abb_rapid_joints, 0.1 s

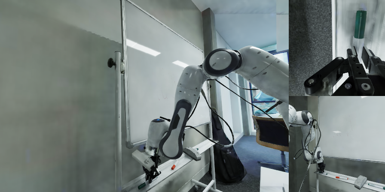R joints 24 41 -7 -118 -7 173 119, 604 182 34, 25 -2 -97, 97 -4 25, 17. Camera 118 689 439, 70 -71 8, -71 -70 -3
MoveAbsJ [24.5,41.4,-6.9,-118.2,-7.1,173.2,119.2], vmax, fine, tool0;
g_MoveTo 17.4;

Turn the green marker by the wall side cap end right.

MoveAbsJ [24.1,40.4,-6.7,-119.4,-7.0,173.3,118.8], vmax, fine, tool0;
g_MoveTo 0.4;
